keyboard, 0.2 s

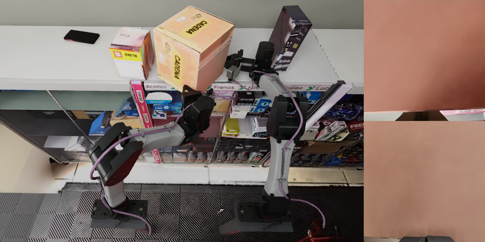R 169 594 691, -95 6 31, -4 -100 8, 0. L 17 585 523, -27 6 96, 1 100 -6, 0. Camera 643, 0 84 54, 100 0 0

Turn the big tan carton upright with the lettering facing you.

R> d3 s7 e4 L> a3 w3 e4
